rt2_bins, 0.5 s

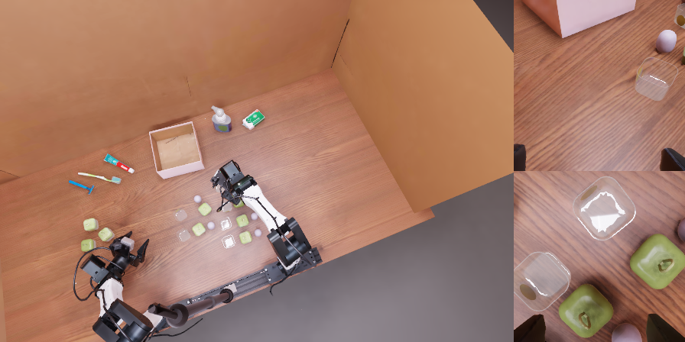R 344 -145 121, 26 18 -95, 64 -77 3, 52. L 301 250 112, 64 -65 -42, -71 -70 1, 69. Camera 3 -113 1429, 28 -11 -95, -37 -93 0

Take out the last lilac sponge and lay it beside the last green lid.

0 114 86 141 141 114 102 97 128 128 128 128 128 128 59
